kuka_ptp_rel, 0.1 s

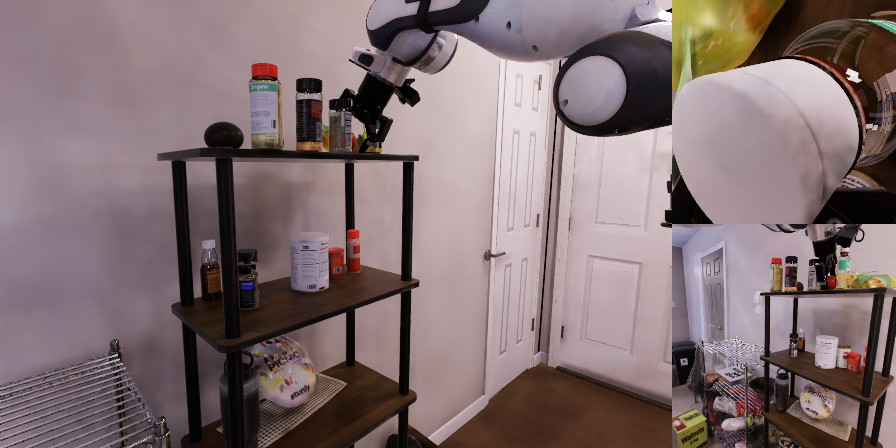R joints 8 27 -28 -55 30 112 -119, 795 -82 376, 56 13 -82, -80 -18 -57, 88. Camera 116 539 308, 75 -64 -14, -65 -76 -1

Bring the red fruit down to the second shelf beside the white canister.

PTP_REL {A1 -0.29, A2 0.80, A3 0.05, A4 1.14, A5 -0.04, A6 -0.59, A7 0.43}
